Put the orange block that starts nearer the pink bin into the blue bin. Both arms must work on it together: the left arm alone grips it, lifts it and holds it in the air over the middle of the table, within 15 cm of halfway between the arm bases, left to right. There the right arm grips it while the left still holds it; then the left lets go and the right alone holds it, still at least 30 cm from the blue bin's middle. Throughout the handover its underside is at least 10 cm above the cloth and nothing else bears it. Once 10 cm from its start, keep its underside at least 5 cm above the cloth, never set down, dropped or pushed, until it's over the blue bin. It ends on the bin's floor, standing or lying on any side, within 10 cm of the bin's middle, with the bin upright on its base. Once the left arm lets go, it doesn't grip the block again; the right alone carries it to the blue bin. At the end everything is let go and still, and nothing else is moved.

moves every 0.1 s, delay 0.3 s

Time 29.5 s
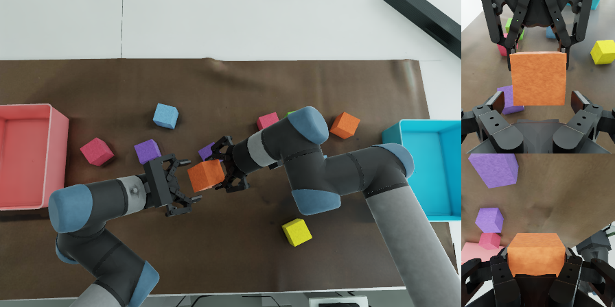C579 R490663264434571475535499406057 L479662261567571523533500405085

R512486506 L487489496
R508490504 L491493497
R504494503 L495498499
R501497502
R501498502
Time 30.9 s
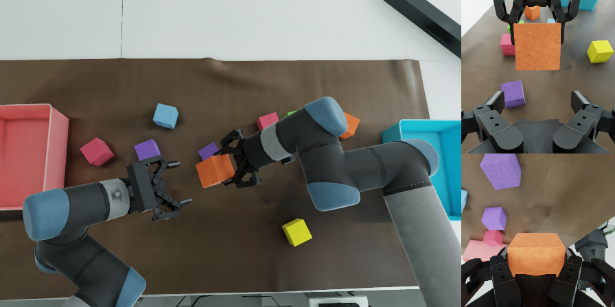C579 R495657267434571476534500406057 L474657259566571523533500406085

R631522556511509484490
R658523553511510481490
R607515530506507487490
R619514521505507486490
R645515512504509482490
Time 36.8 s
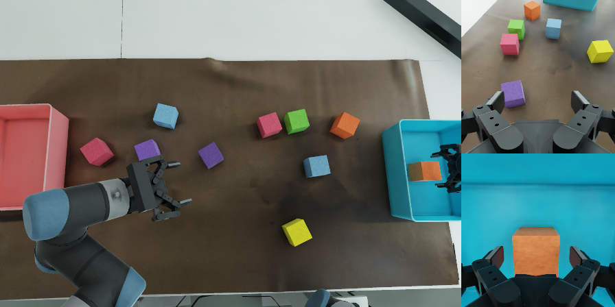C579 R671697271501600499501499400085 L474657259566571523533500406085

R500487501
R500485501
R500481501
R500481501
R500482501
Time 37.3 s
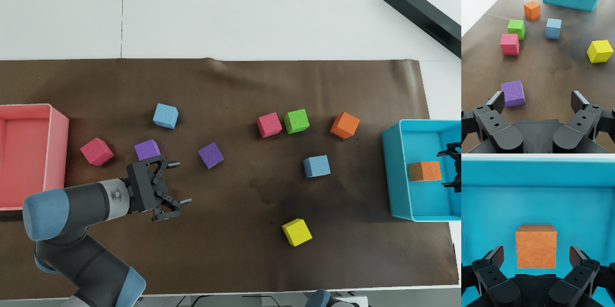C579 R671690271501600499501499400085 L474657259566571523533500406085

R500482501
R500481501
R500481501
R500487501
R500493501
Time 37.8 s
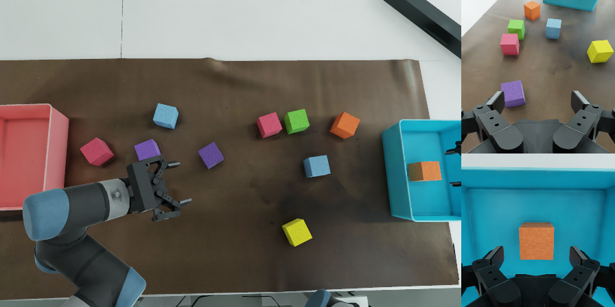C579 R671684271501600499501499400085 L474657259566571523533500406085

R500497500
R500497500
R499498500
hold
hold
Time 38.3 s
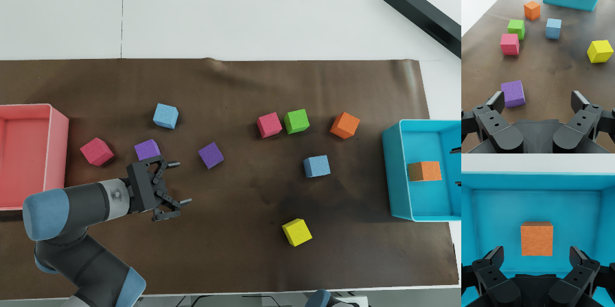C579 R671681271501600499501499400085 L474657259566571523533500406085

hold
hold
hold
hold
hold
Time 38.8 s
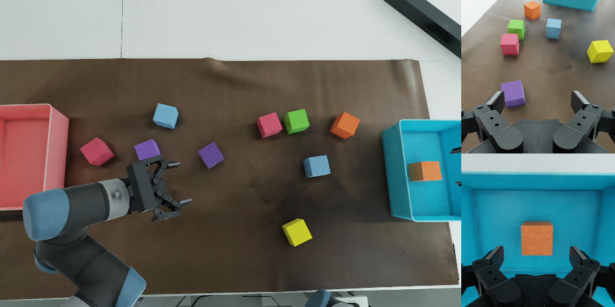C579 R671680271502600500501500400085 L474657259566571523533500406085

hold
hold
hold
hold
hold
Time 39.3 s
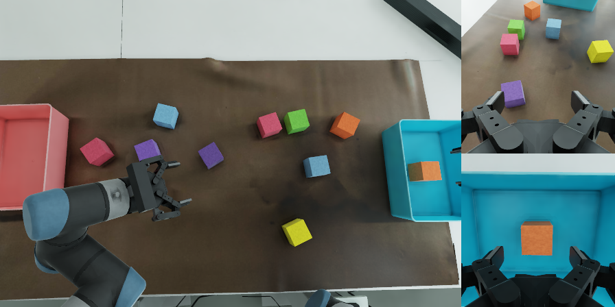C579 R671680271502600500501500400085 L474657259566571523533500406085

hold
hold
hold
hold
hold
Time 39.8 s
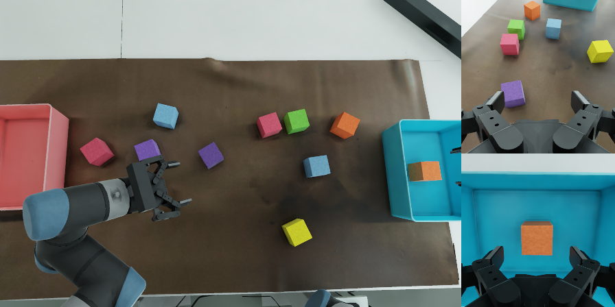C579 R671680271502600500501500400085 L474657259566571523533500406085

done
